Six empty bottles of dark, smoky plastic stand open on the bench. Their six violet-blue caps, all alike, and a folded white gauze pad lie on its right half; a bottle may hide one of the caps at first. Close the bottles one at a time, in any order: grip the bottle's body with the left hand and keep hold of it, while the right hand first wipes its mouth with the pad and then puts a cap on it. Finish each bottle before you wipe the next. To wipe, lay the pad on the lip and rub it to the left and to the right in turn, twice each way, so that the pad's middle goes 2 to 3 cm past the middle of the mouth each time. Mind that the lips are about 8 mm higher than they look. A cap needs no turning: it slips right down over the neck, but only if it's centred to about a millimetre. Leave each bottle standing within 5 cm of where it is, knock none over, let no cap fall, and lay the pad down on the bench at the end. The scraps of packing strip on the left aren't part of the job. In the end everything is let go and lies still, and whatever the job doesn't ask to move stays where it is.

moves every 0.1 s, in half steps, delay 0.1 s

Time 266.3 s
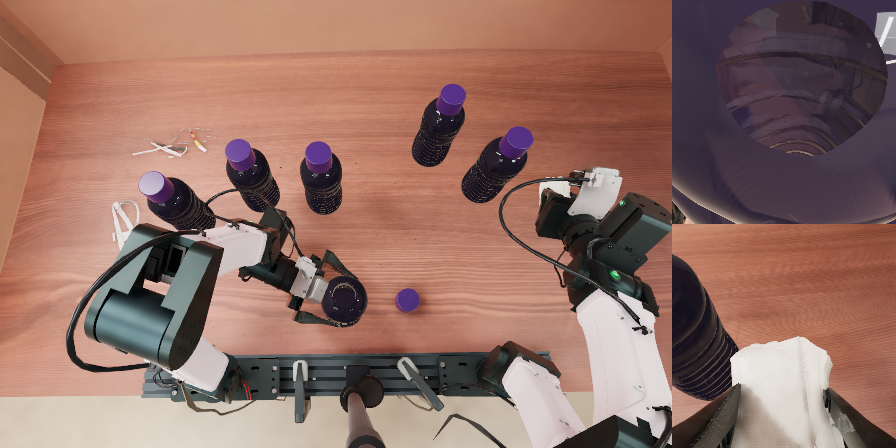C572 R600657310511558581599501486044 L505674264589525463461502408091

R425480458499466498500 L498506494494500502500
R420478461501464498500 L498504494
R415472466504462499500 L498502494
R413462469508462498500 L498502494
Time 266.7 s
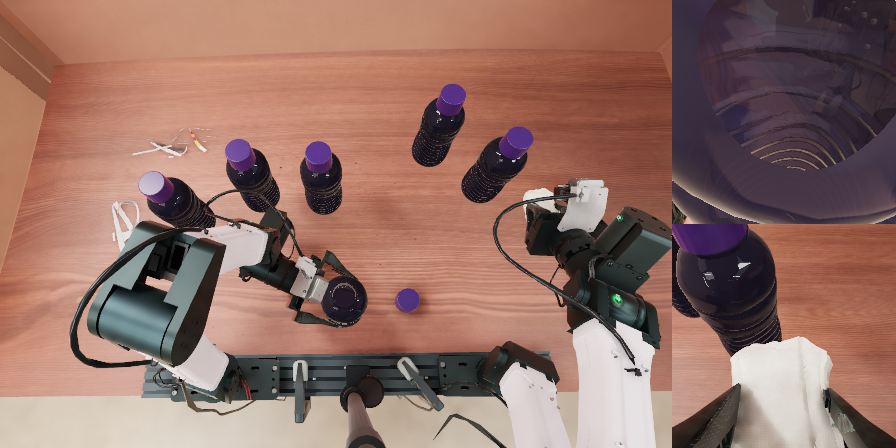C572 R588654303498561580600502501044 L505675264589524462461501408091

R437466481510470497500 L499502496
R440458483512470497500 L499502496
R432454478510468497500 L499502496
R419448474510462497500 L499502496
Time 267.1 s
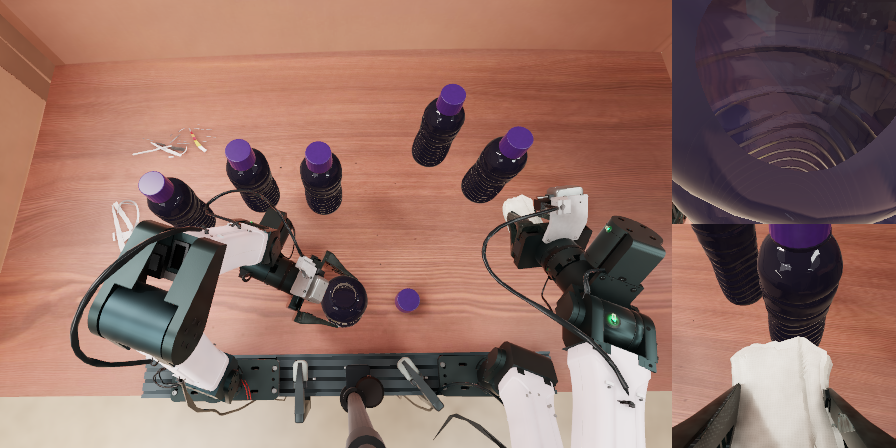C572 R578651298486560579599503515044 L505675264589524462461500408091

R418444472512462497500 L499500496
R419446467512460499500 L499500496
R427450467512464499500
R427450465512462499500
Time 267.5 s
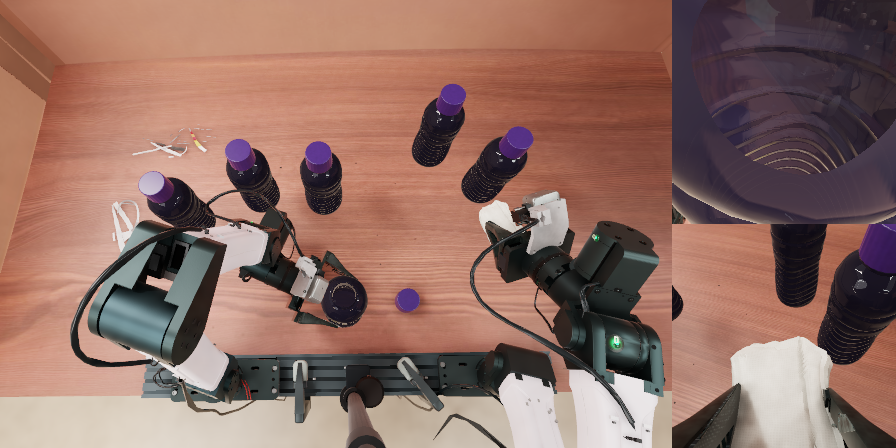C572 R566644293472558576594502533044 L505675264589524462461500408091

R423450460513460501500
R432456462511464501500
R433454457511464501500
R432452454511462501500
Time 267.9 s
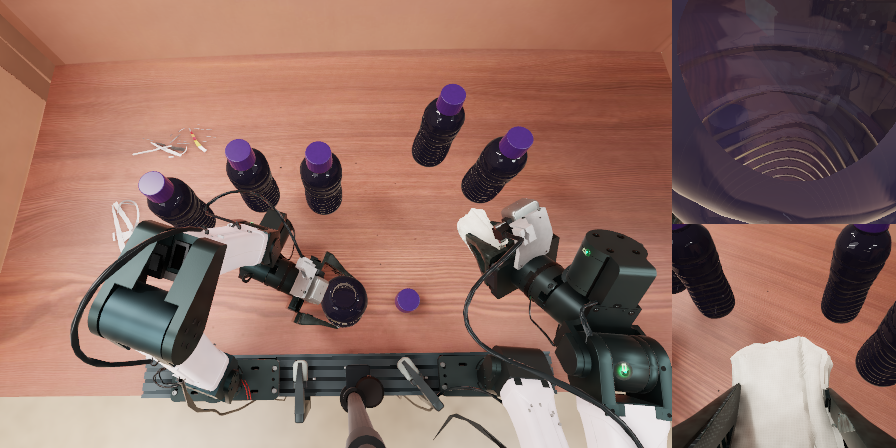C572 R556639288459556572587501548044 L505675264589524462461500408091

R441456457511466503500
R443454455509466504500
R441456447507462504500
R448458452510466506500
